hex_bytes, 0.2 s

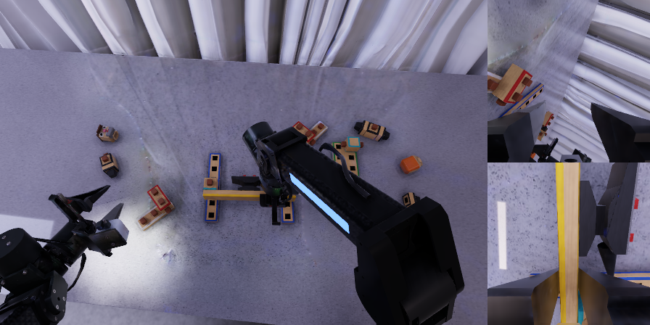R 52 655 213, 0 100 0, 4 0 100, 15. L -290 558 178, 33 36 87, -23 -86 45, 53. Camera 709, -2 91 42, 100 2 0

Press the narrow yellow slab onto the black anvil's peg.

7FB808844800800800FFF8008008008008008005BF
